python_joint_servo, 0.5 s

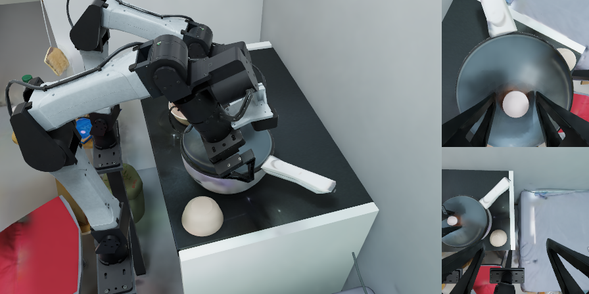R joints -12 77 99 -83 -6 -12, 279 -230 317, 47 0 -88, 3 -100 1, 98. L joints -21 94 77 -54 15 36, 324 16 154, 19 -36 -91, -87 -50 1, 66. Camera 118 -722 852, 18 69 -70, 97 -24 1
right.servo_j([-0.209, 1.350, 1.720, -1.457, -0.099, -0.214])
right.gripper.move(0.098)
left.servo_j([-0.368, 1.639, 1.342, -0.949, 0.268, 0.629])
left.gripper.move(0.066)

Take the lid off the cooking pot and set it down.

left.servo_j([-0.368, 1.639, 1.341, -0.950, 0.267, 0.627])
left.gripper.move(0.025)
